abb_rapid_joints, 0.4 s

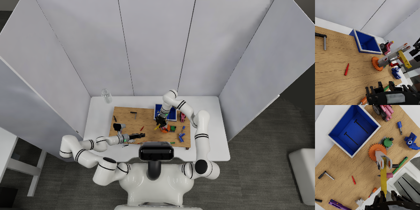R joints 84 92 -122 -48 -89 -95 277, 353 -27 290, -15 18 -97, -75 -66 -1, 21. L joints -31 -61 163 103 141 -10 -247, 308 96 215, 38 -73 -57, -33 -68 65, 22. Camera -162 13 1510, 48 -2 -87, -1 -100 2
T_ROB_R: MoveAbsJ [84.5,92.0,-122.1,-48.5,-89.4,-94.7,276.7], vmax, fine, tool0;
T_ROB_R: g_MoveTo 21.4;
T_ROB_L: MoveAbsJ [-30.6,-61.4,162.7,102.6,140.7,-10.5,-247.4], vmax, fine, tool0;
T_ROB_L: g_MoveTo 21.9;

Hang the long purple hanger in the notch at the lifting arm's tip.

T_ROB_R: MoveAbsJ [84.8,91.5,-121.9,-48.4,-89.2,-95.1,276.7], vmax, fine, tool0;
T_ROB_R: g_MoveTo 21.1;
T_ROB_L: MoveAbsJ [-50.5,-53.6,176.1,104.7,130.5,0.5,-259.0], vmax, fine, tool0;
T_ROB_L: g_MoveTo 21.4;
